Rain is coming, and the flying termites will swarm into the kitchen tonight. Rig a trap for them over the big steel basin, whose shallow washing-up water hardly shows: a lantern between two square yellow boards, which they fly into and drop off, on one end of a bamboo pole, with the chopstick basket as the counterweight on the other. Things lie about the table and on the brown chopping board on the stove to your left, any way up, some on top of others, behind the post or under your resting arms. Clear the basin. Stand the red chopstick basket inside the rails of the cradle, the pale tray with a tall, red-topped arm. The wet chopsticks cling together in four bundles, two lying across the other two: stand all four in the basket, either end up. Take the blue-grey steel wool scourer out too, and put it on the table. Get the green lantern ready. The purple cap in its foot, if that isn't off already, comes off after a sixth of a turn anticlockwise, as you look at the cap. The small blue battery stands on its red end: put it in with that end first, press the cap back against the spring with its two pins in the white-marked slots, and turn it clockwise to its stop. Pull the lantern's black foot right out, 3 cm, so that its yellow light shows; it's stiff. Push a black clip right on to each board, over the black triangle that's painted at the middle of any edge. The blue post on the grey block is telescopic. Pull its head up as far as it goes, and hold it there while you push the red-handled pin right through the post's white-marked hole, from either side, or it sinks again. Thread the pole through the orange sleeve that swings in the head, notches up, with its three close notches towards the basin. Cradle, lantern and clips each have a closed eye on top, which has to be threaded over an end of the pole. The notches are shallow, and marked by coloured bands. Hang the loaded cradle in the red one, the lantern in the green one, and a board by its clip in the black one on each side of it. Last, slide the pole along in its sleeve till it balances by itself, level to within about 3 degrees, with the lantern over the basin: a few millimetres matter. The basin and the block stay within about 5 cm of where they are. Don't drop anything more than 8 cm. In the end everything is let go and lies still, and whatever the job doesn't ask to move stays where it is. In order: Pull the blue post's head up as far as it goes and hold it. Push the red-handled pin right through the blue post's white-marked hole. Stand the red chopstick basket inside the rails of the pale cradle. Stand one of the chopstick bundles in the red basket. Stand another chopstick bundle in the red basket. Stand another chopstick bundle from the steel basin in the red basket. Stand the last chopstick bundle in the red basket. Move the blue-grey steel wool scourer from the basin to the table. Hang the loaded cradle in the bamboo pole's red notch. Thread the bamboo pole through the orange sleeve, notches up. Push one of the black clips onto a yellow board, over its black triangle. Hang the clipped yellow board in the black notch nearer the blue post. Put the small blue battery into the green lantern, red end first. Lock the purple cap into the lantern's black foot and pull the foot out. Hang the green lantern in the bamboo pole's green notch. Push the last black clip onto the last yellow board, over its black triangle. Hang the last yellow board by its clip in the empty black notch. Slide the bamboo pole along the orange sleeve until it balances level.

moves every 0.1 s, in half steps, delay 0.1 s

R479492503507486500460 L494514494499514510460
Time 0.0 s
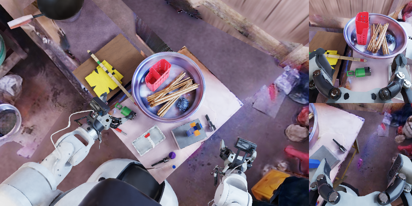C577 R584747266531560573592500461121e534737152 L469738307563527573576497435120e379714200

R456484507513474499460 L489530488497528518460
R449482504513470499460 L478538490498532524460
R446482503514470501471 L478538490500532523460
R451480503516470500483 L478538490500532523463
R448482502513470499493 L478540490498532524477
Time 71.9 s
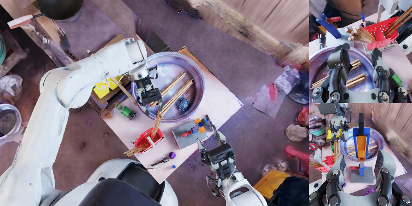C577 R545710273461526589592500540062e555729148 L502744299531556423405513471042e441662299

L506500527530526496500e518488495
L514496524528526493500
L511498524529526495500
L508500526529526497500
L505506525530526499500
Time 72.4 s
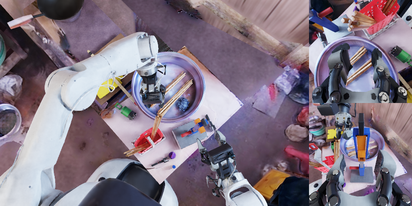C577 R545710273461526589592500540062e555729148 L503744306517574435402520498042e446658297

L507510524530526496500
L506516522529528497500
L505520520529528497500
L506526522529526497500
L503528521529526497500
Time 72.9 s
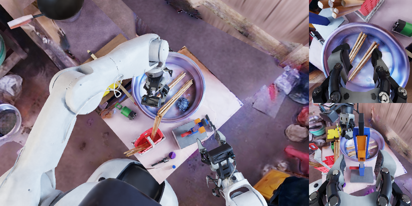C577 R545710273461526589592500540062e555729148 L505749312506589454406520526042e450654295

L503534521529528497500
L502536520527528498500
L502540520527528498500
L504544519529528497500
L503544517527526498500
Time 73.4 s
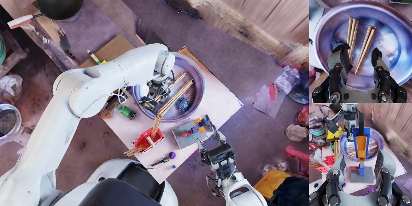C577 R545710273461526589592500540062e555729148 L506757318501597475415514550042e453652293

L501540513521522500500e506510499
L502534511516518500500e503512501
L504530502511512498500
L501524502509510499500
L501520502509510499500
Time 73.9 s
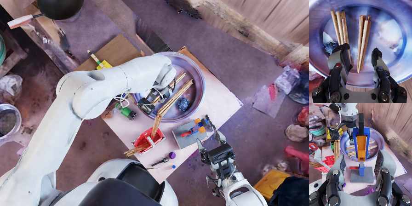C577 R545710273461526589592500540062e555729148 L507766322500600493424505565042e455653292

L499518503507508500500
L499516503507508500500
L499516503507508500500
L499518503507508500500
L498512501503504501500
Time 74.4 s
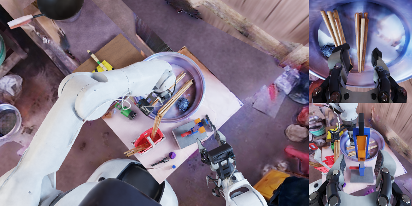C577 R545710273461526589592500540062e555729148 L507770324501600500429501570042e456654292

L496506498
L499502498
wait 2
L498524501
L499540503
L498544501501502502500
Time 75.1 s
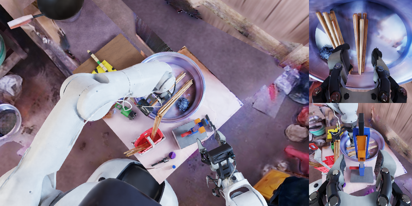C577 R545710273461526589592500540062e555729148 L507774324500600499429501570042e457657291

L501536502
L500520500
L498516501
L501516502
L500518500
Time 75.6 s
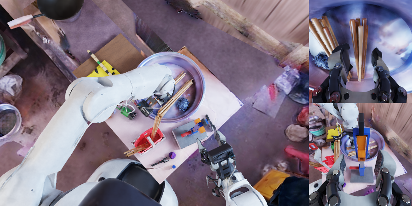C577 R545710273461526589592500540062e555729148 L507780324500600500429500571042e458663291

L500518500
L501516502
L500512500
L500510500
L500510500
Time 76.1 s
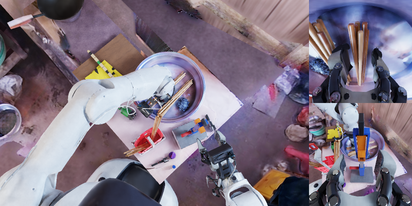C577 R545710273461526589592500540062e555729148 L507783324500600500429500571042e459666291

L500508500500502500460
L500504500500502500460
L501500502500500500471
L500500500500500500480
L500500500500500500480
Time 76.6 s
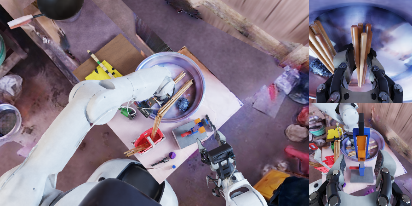C577 R545710273461526589592500540062e555729148 L507784324500600499430500571021e458665291

L500500500500500500480
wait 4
L498466497498498501490
L499434494494496501490
L498404488484488500490
L493398476472482500490
L491396473470480501490
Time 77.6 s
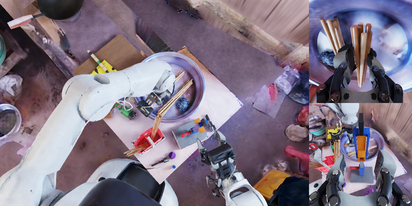C577 R545710273461526589592500540062e555729148 L505769320498599487425507565021e455656292

L492396474470480501490
L493396472468480500490
L492396474468480500490
L492398474470478501490
L492400474470478501490e459472509
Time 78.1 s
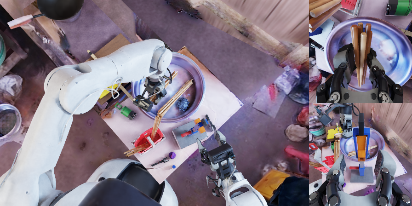C577 R545710273461526589592500540062e555729148 L502746312500592461415521549021e448647294

L488408470469478499490e454478512
L486416471468478497490
L478430469468478497490
L475440468471476498490
L467454466472474495490
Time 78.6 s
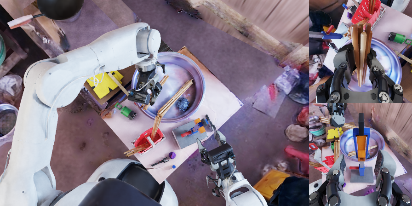C577 R545710273461526589592500540062e555729148 L496725303511577437407531521021e435641297

L464464465472474495490
L457480465474474494490
L454490464473472493490
L452496465473472493490
L457498465474472494490
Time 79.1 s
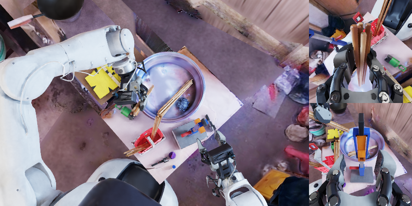C577 R545710273461526589592500540062e555729148 L488720296530561426408537493021e418640298

L467494463474472494490
L474492462472472495490e417526492
L483490462472474495490e423530491
L490486462471474494490
L497482463471474494490
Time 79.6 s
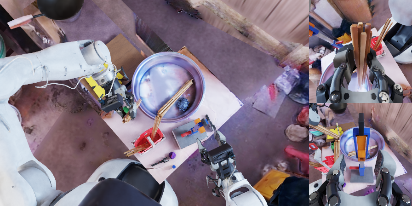C577 R545710273461526589592500540062e555729148 L481718286553539425416536460021e397645296

L498482464469474495490
L501482462470474496490
L503482461470474496490
L508478461470476496490
L509478463470476496490
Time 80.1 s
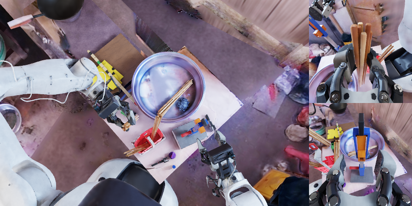C577 R545710273461526589592500540062e555729148 L482714278569520431428526436021e385650293

L510480465473478497490e458526478
L510482469477480497490
L509480476479484496490
L505488485489492497490
L503494489492494498490
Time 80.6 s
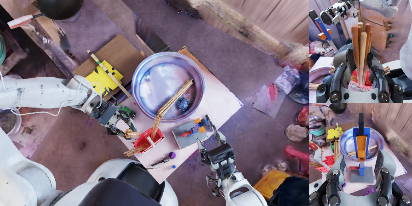C577 R545710273461526589592500540062e555729148 L485710270581505441441513420021e377654288

L506492490490492499490
L505492488488492500490
L505492488490492499490
L506492490490492499490
L507490489490492499490
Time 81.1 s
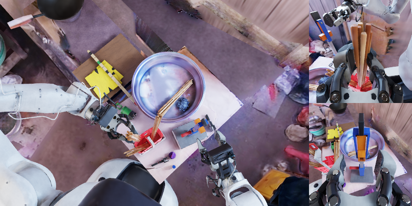C577 R545710273461526589592500540062e555729148 L486708268584500446446506416021e375655287

L503494494495494499490
L500498496
hold
hold
hold
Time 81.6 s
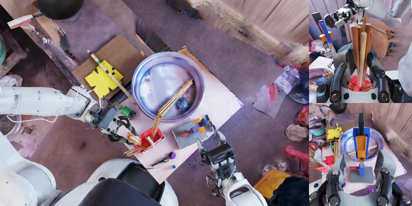C577 R545710273461526589592500540062e555729148 L487707267586498449449505414021e375656287

hold
L501518502
L501536502502500499490
L499550503
L500550504
L501556506
L502558508
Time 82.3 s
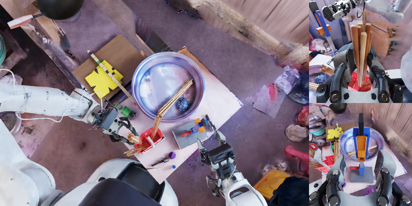C577 R545710273461526589592500540062e555729148 L487718268586498449449506414021e381659292

L502564508e535538521
L502568508e533544518
L499568503502500496490
L496560498505500493490
L495542496
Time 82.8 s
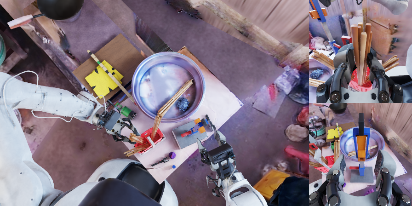C577 R545710273461526589592500540062e555729148 L486734269586497449449509414021e390668296

L495534496502502496490
L498530497504502495490
L498528497
L498522497502500496490
L499516498e501520497
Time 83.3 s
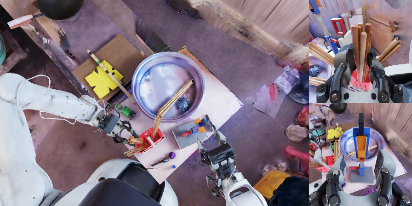C577 R545710273461526589592500540062e555729148 L485740268585496448449512415021e393673297

L501510497e495516496
L501508502
L502512503
L501514502
L503512501
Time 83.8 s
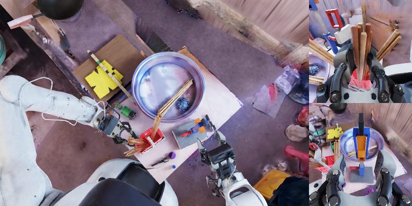C577 R545710273461526589592500540062e555729148 L485744268585495448449513415021e394676297

L503508501
L503508501
L501508502
L501508502
L500508500
L500508500
L501508502
L501508502
L500508500
L498508501
L498508501
L500508500
L500508500
L499506503503500501519
L499506503503500501519
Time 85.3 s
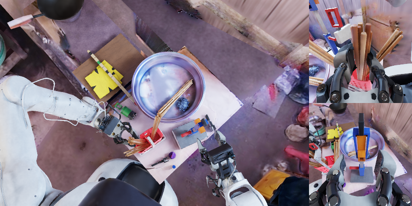C577 R545710273461526589592500540062e555729148 L485744268585494448449513415021e395677297

L501506502501500502516
hold
hold
hold
hold
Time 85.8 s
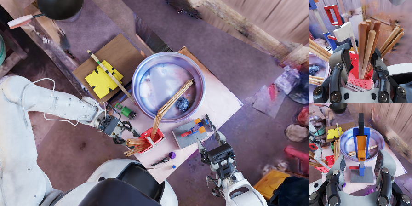C577 R545710273461526589592500540062e555729148 L485745268585495448449513415038e395677297

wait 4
L474502515
L449504532
L453506531
L476506530515506503500e483492494
L487504533529516502500e491486501
L506498543535518501500
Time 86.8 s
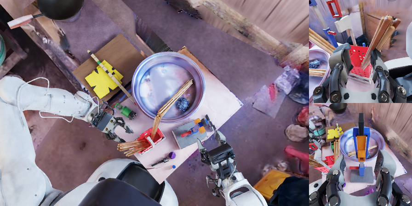C577 R545710273461526589592500540062e555729148 L476747274582501443444520420038e392675296

L520498535535520501500
L527498526535520501500
L527498526533520502500
L526498529533522502500
L528498532535522501500
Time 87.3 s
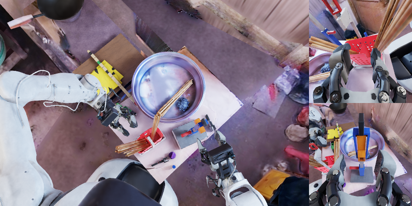C577 R545710273461526589592500540062e555729148 L481748280571519433431537438038e397671299

L525498536535522501500e524482509
L523498540535522501500e525484507
L524496546533520502500
L523498549533520502500
L520498555535522501500
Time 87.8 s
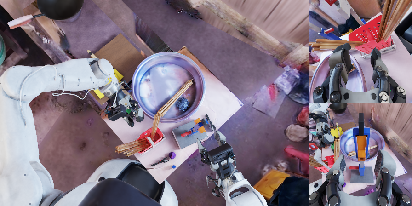C577 R545710273461526589592500540062e555729148 L486749290555544429420551469038e406665301

L518498559535522501500
L519500561533522502500
L519504558533522502500
L524510553534522503500
L526512550534522503500
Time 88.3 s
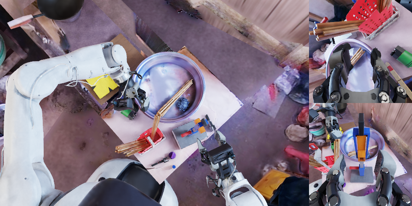C577 R545710273461526589592500540062e555729148 L490750303542564435416554498038e416662302

L531518542533522502500
L535522537535522501500
L540526530534522503500
L543528526534520503500
L546532520533520502500e544506493
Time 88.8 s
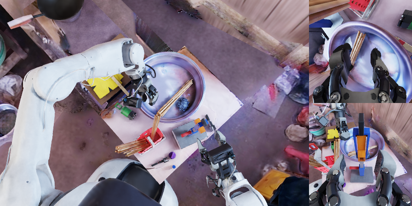C577 R545710273461526589592500540062e555729148 L500757314528584453417546532038e430660301

L547534514533522502500e543508491
L554534506531520501500
L547530501526516501500
L535526501520512502500
L514516501510508501500
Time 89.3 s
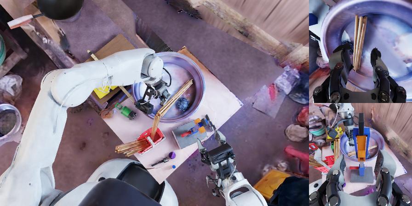C577 R545710273461526589592500540062e555729148 L511765316521594472423533555038e441661299

L513514502510506501500
L515514505512506500500
L518514499510508501500
L513512502508506502500
L510512501507504500500
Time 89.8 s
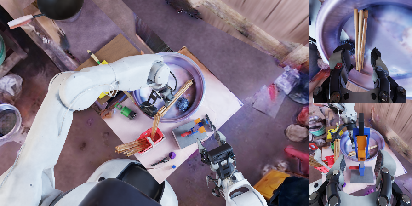C577 R545710273461526589592500540062e555729148 L515768316519596479426528561038e445662298

L508510502507504500500
L507510500508504502500
L510510501507506500500
L504506500
hold
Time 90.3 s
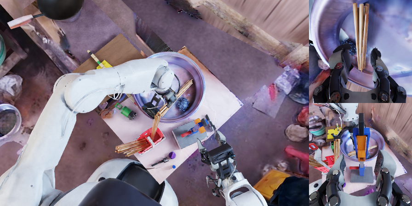C577 R545710273461526589592500540062e555729148 L517770317519597483428525565038e448663296

hold
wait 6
L504520500
L508538498
L507544492
L506536494
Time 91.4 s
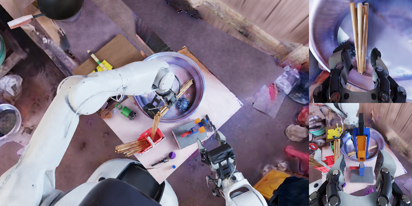C577 R545710273461526589592500540062e555729148 L518774317519597484429525565038e450666296

L503520498
L502516496
L502516496
L504518495
L503518498
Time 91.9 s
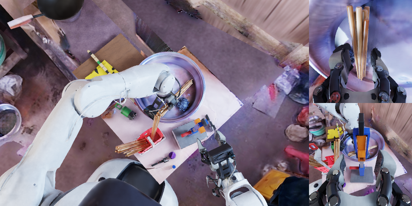C577 R545710273461526589592500540062e555729148 L519780316519597484428525565038e452671294

L503516498
L501512497
L502510496
L502510496
L502508496499500503462
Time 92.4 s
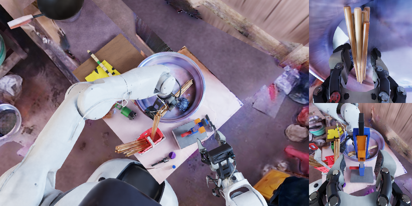C577 R545710273461526589592500540062e555729148 L520783316519597484428525565038e453673293

L501504497501498502462
L502502499500498500475
L499500498500500500479
L499500498500500500479
L499500498500500500479
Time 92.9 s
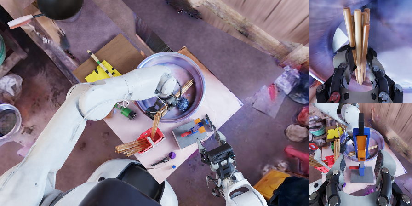C577 R545710273461526589592500540062e555729148 L520783315518597484428524565022e453674293

hold
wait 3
L493468508497498499490
L487436517496496500490
L481402523485486497490
L477388516473480497490
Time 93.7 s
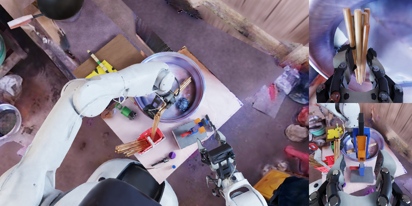C577 R545710273461526589592500540062e555729148 L516773317518596479425528560022e449667296

L471382519470476496490
L474382519470476496490
L471384519470476496490
L472384520470476496490
L472386516470476496490
